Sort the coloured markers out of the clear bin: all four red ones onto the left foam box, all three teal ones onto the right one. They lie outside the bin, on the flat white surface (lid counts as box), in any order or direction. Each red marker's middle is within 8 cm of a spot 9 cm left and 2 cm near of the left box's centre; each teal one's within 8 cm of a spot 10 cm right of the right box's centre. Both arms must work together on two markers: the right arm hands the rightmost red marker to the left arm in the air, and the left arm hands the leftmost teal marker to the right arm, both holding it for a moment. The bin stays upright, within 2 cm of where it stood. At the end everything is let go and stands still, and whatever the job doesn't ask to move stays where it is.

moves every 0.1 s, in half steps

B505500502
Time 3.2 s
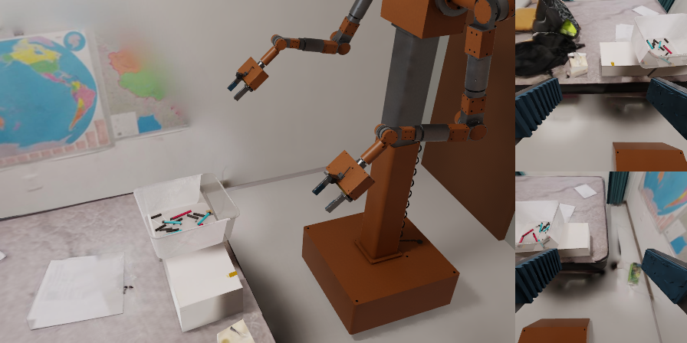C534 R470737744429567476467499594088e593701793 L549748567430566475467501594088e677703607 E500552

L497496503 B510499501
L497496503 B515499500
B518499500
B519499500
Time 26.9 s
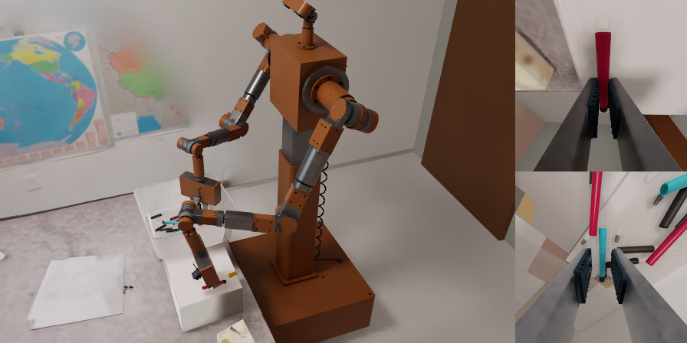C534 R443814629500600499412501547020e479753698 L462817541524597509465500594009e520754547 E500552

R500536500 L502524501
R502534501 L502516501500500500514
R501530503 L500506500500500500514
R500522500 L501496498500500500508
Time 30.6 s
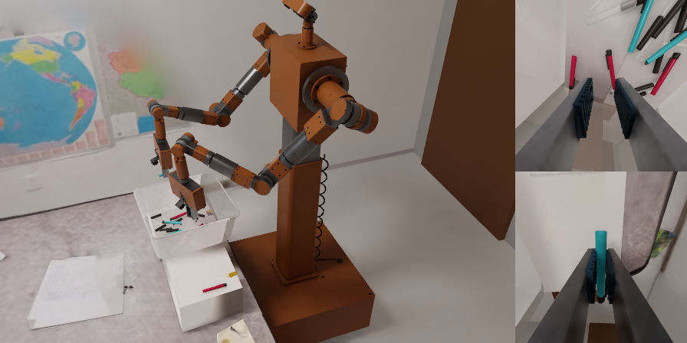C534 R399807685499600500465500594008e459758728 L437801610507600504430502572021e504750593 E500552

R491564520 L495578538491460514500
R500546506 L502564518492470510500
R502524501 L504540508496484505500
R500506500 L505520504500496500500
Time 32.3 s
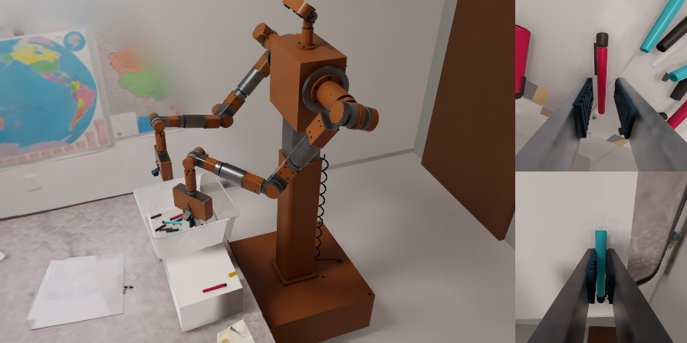C534 R398820686500600500465500594008e462760730 L438819615500600500419500559021e512756597 E500552

R500514500498500499514 L502522501e500504483
R500506500500500500514 L501516496
R500496500500500500508 L501508498500500500479
R499490502 L502502501500500500479
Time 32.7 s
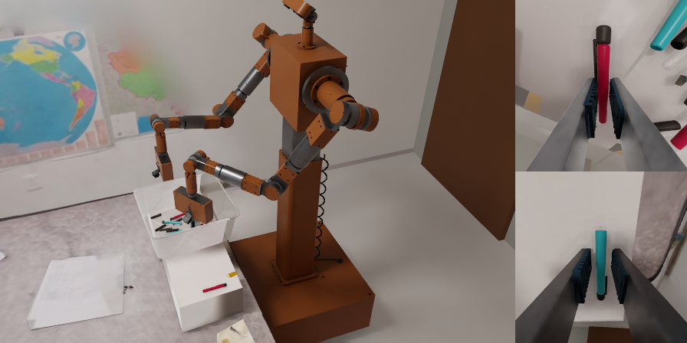C534 R399821686500600499465501594021e462761730 L438821615501600499419501559010e512757595 E500552

R499474502 L500502500500500500489
R499458504 L500502500500500500493
R497442503 L500500500500500500493
R496434505 L500498500500500500493e497500486
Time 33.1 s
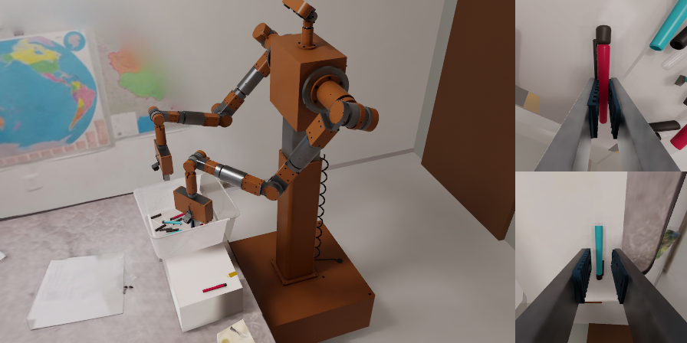C534 R399811687501600500465501594021e460759730 L438821615500600499419501559008e512757595 E500552

R494438504 L500484500e495498485
R494444504 L499470497
R496460501 L498458499
R496474501 L500450500
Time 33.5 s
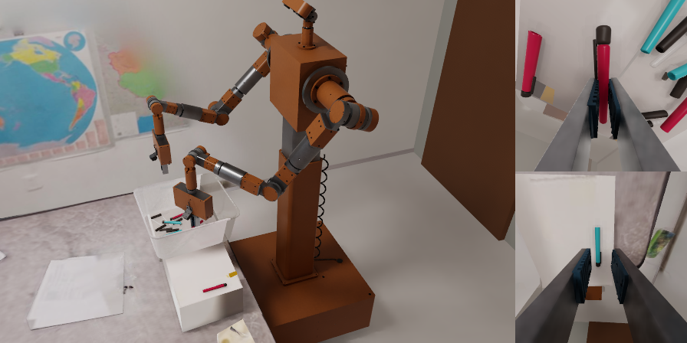C534 R398801688500600499465501594021e457757729 L438815614501600499419501559008e511756593 E500552

R499488502 L497460501
L497472501
L500486500
hold
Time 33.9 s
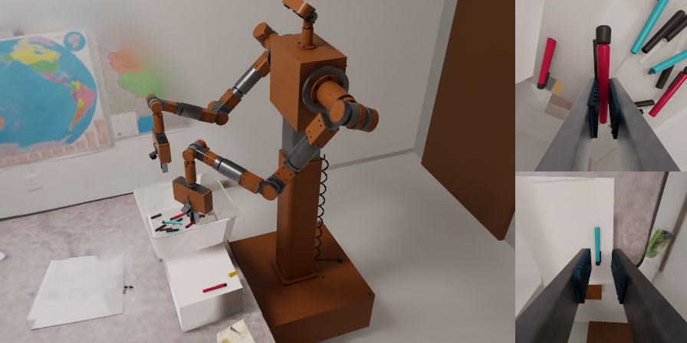C534 R398800688500600499465501594021e457757729 L438810614500600499420501559008e510755593 E500552

hold
hold
L499490497
R500498500 L501478496
R502484494504498501500 L506454477
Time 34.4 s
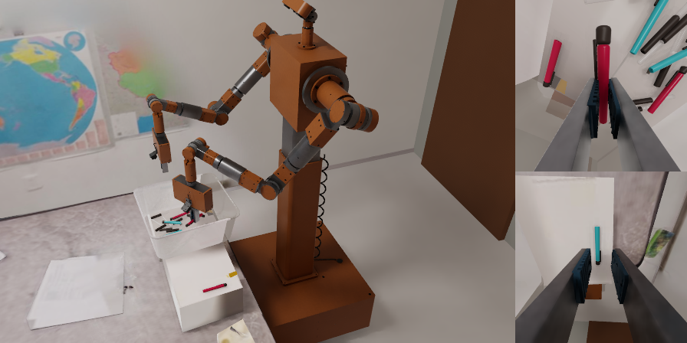C534 R398799688500600500465500594021e456756729 L439806614501600499420501559008e509755592 E500552

R504468489506496500500 L513434458
R512450466508494501500 L520424433
R520438444512492502500 L525420413
R530442422512490502500 L529428396
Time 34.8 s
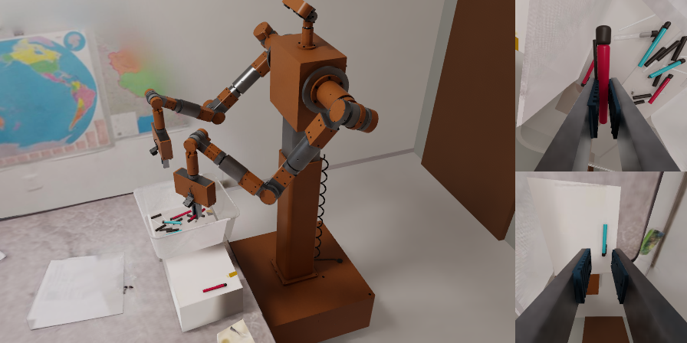C534 R402788680500600507461493592021e454751720 L444789598501600499420501559008e509755584 E500552

R536448405511490504500 L535440383
R543470390508492503500 L538474376500502500493
R546490383506494500500 L539504372500504500493
R549516386 L541538374499518502493
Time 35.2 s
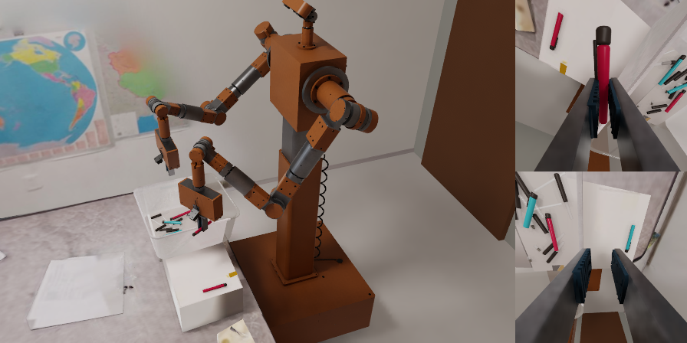C534 R411784657498599514457487589021e456743703 L452785571500600500423500563008e514757567 E500552

R548536390 L537564384499532502493
R543558405 L536582398499542497493
R539576421 L533592414499548497493
R528576444 L524590439498544499493e559512447
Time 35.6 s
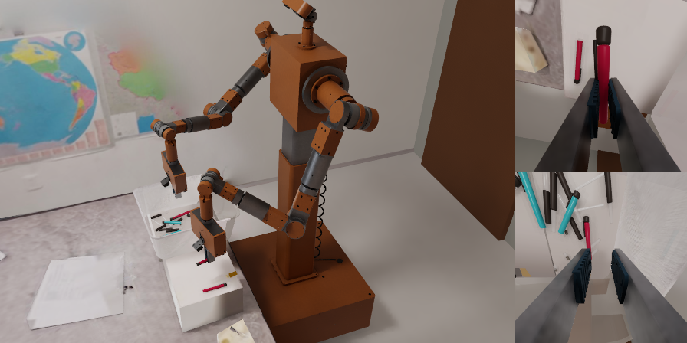C534 R419798638498599514456487589021e463738692 L458802551499600500448500585008e529760549 E500552

R518574468 L519582460498540499493e546508466
R510554484 L511560483501528498493
R505536498 L507540492501516498493
R502518501 L503520499500508500493
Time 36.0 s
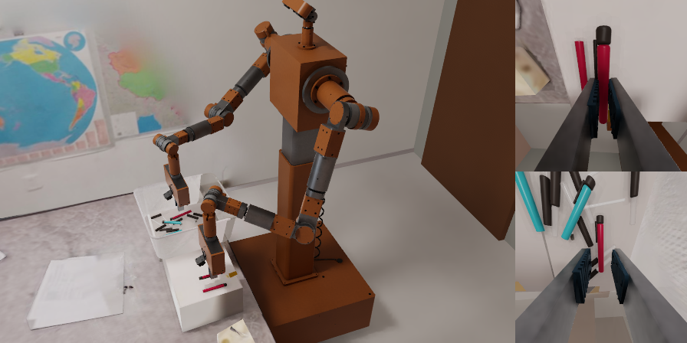C534 R421808634498599514456487589021e464737689 L460813548500600500464500593008e535761544 E500552

R500504500 L502506501
hold
hold
hold
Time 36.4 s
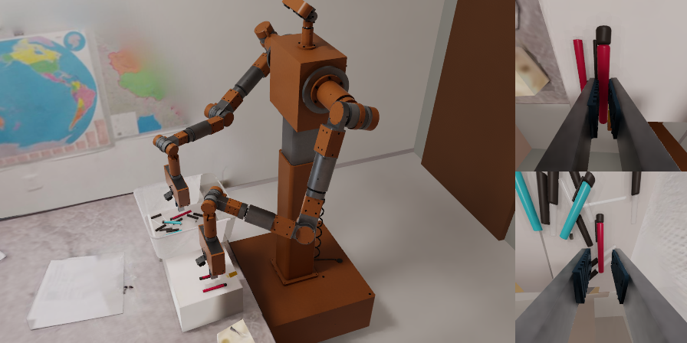C534 R421808634499599514456487589021e464737690 L460814548500600500465500594008e535761544 E500552

hold
R505504504 L500506500
R511508506 L500510500
R517518511 L501520498
R524526515 L501528498
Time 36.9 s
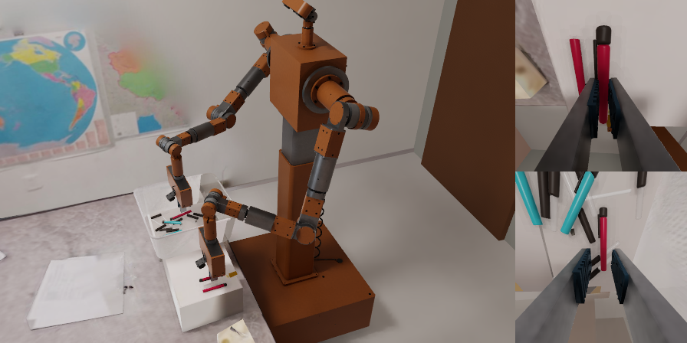C534 R424810635498599513455487589021e467740691 L460817548500600500465499594008e536761544 E500552

R524530517500498500500 L503526499499498497493
R522532516 L501524498
R513530511 L500514500500500500514
R506528506 L502506501500500500514
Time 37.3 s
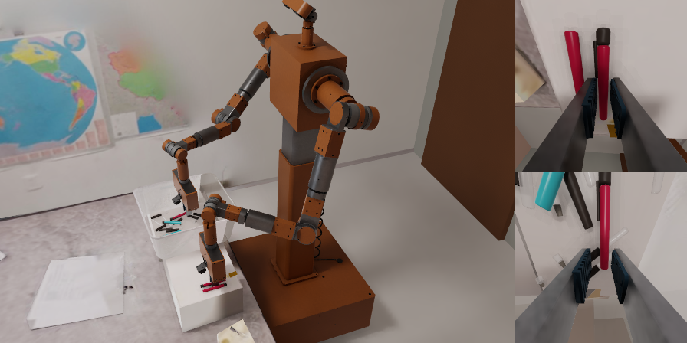C534 R427816638498599513455487588021e471745694 L461821547501600500464501593017e536762545 E500552

R502520505 L500498500500500500508
R499510502 L500490500
R499506502500500500479 L501472498
R500504500500500500479 L499456496
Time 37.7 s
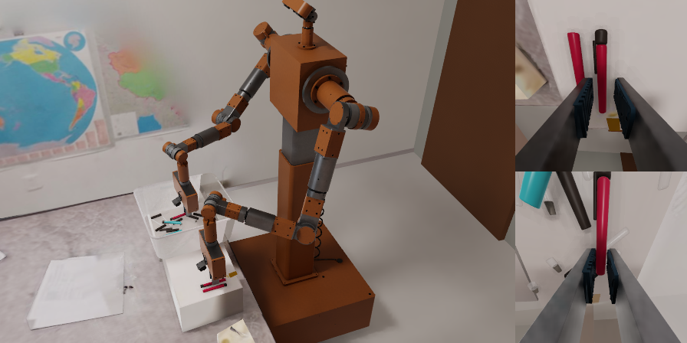C534 R427819638498599513455487588010e471746694 L461817547501600500465501593021e536761544 E500552

R500502500500500500489 L499444496
R500500500500500500492 L500434494
R500500500500500500492 L498438495
R499500502500500500492 L498442495
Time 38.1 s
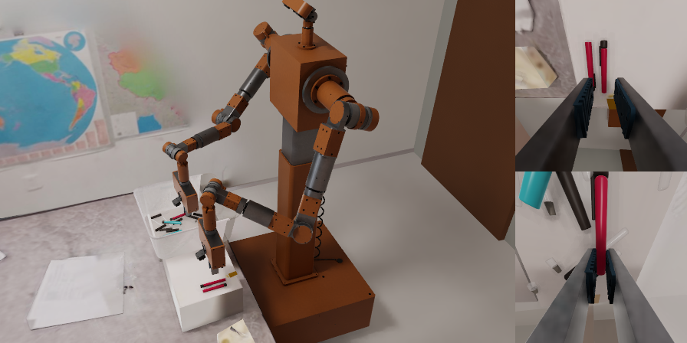C534 R427819638498599513455487588009e471746694 L461804546501600500464501593021e533759543 E500552

R500486500 L499460497
R501470498 L497476497
R499458496 L499488497
R499450496
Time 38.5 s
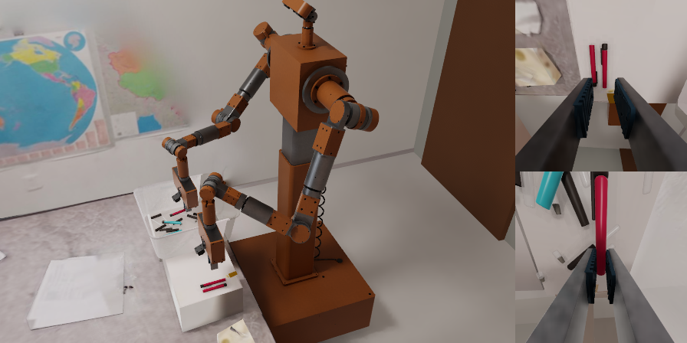C534 R427812639498599514455487588009e470746694 L461799546501600500464501593021e531758542 E500552

R499458497e487494502
R499472497e486496503
R496486499
hold
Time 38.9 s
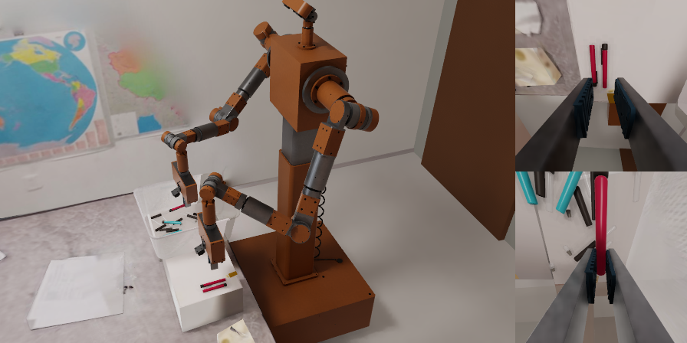C534 R428807638498599513455487588009e469745694 L461799546501600500464501593021e531758542 E500552

hold
hold
R500494500 L499490504508500503500
R501486498 L497478508515500505500
R502470494 L487454523529500513507
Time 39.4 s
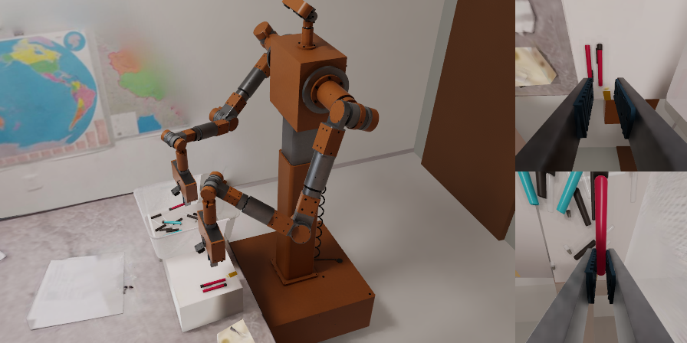C534 R427805638498599514455487588009e468744694 L460795548497600509464490593023e531758542 E500552

R503454491 L477432541543500518507
R504442484490502498492 L463420561552500521500
R506434479481504495492 L454414581559500526500
R506432477465506490492 L444424597557500525500
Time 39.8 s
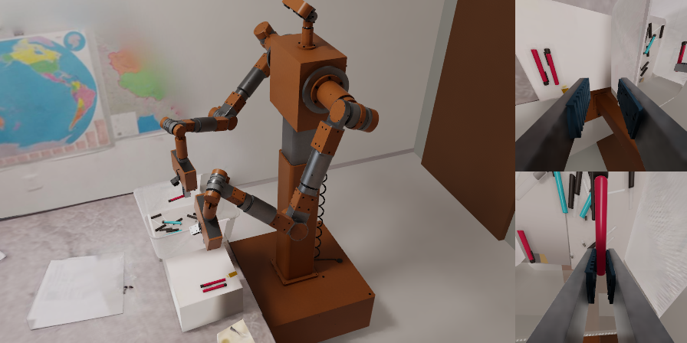C534 R429791633501600502456498590009e468744694 L452778563482586548469449580028e527758547 E500552

R508432473453508487492 L439436610556500522500
R507442475446510485492 L437460620543502518500
R509450476440510483492 L434482625529502513500
R507468479438510482492 L436492624517502506500
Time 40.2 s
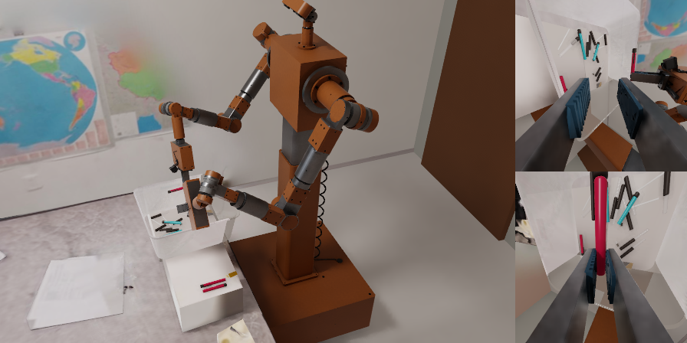C534 R431778627512591460464542584009e473751700 L438770589473566570478425562028e521759561 E500552

R507482481441510481492 L440498619506500500500
R507494488450510484492 L447500606
R505502491456508486492 L453498594
R505504498472504490492 L463498572
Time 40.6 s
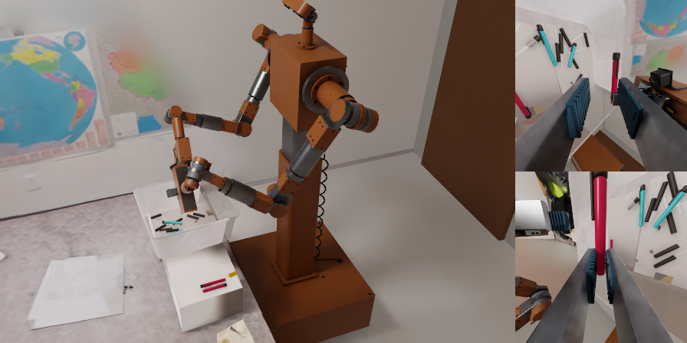C534 R432776624518568429476573564009e483759705 L426770610473565571478424561028e514758574 E500552

R504504501485504495492 L471498556
R500502500492502497492 L484500533
L495500513
L498500506
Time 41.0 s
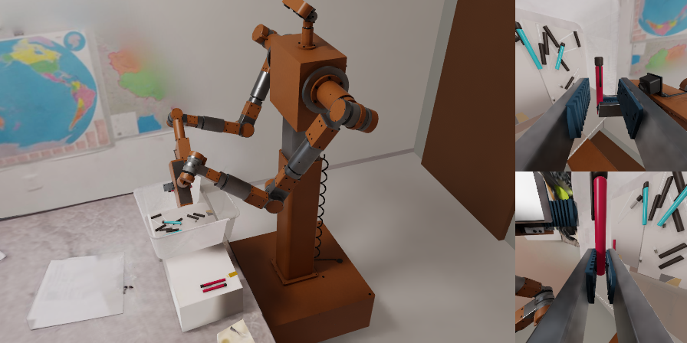C534 R432776624518564426478576561009e485760707 L423770617473565571478424561028e512757577 E500552

hold
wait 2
L499504502
L499508504
L499516510499502502500
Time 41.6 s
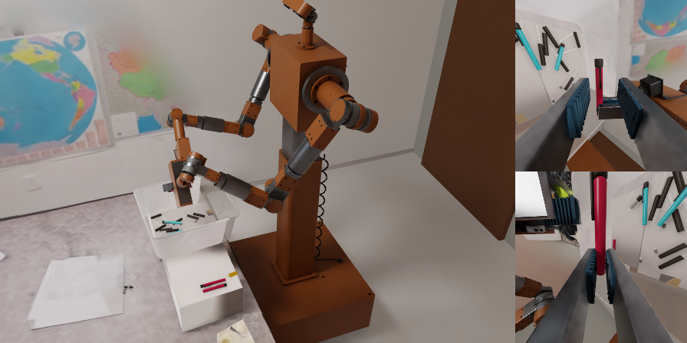C534 R432776624518564426478576561009e485760707 L422771617473564571478424561028e512757578 E500552

L497522514
L498522518
L495520520
L497514514
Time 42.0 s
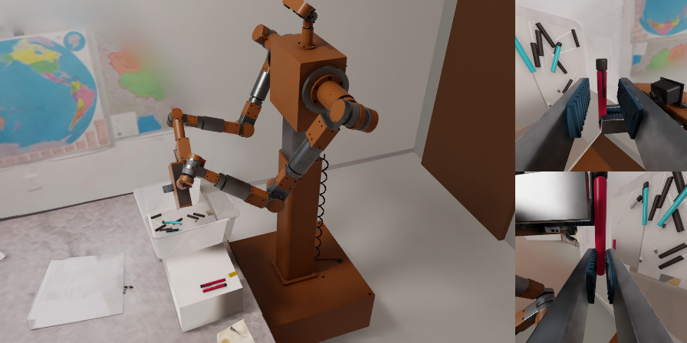C534 R432776624518564426478576561009e485760707 L422775621473564571479424561028e513757580 E500552

L499508508
L498506506502500501472
L499504504502500501472
L499502502500500500483
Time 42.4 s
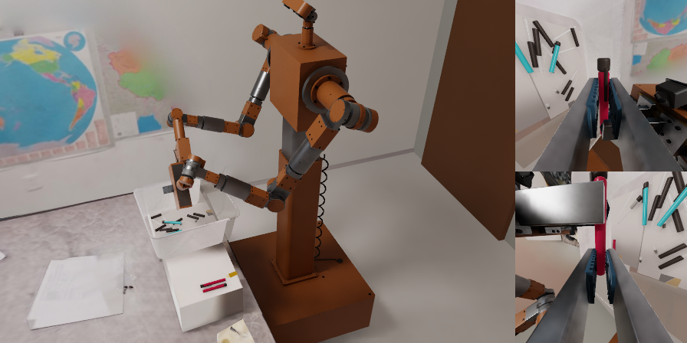C534 R432776625518564426478576561009e485760707 L421777622473564571479423561009e513758580 E500552

L500500500500500500492
L500500500500500500492
L500502500500500500492
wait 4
R502500501500500500514
R500500500500500500512
R498496506500500500507 L501500498
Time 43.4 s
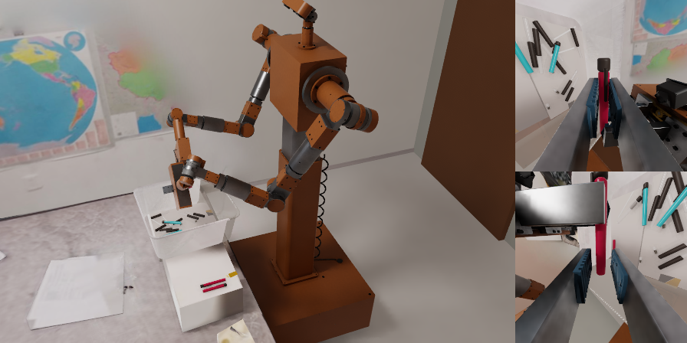C534 R432776625518564426478576561021e485760707 L421777622473564572479423561009e513758580 E500552

R498490512 L501498498
R493482521 L509490480492500497492
R490476528502502501500 L517484459485500495492
R481498517517510506500 L526482433470500489492
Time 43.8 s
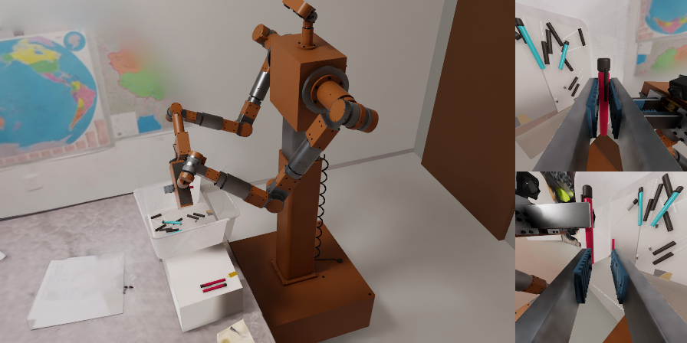C534 R430773629516567427479574564021e483760707 L424775616476571566476430567009e512756577 E500552

R474522501528518510500 L535482413455498484492
R468552489540524514500 L538486399445498482492
R466576475552530516500 L545494393440500478492
R470588472555532518500 L548512383442500477492
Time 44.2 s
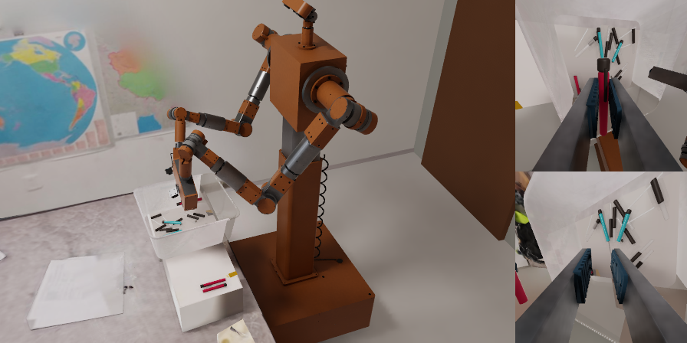C534 R422787627494588454489546588021e482757702 L434773593489595530468468589009e506750567 E500552

R471596475556534520500 L552528378445500480492
R480592480552530516500 L552556378457498485492
R485582484546524514500 L551578382468498489492
R493562489533516510500 L550596395484500492492
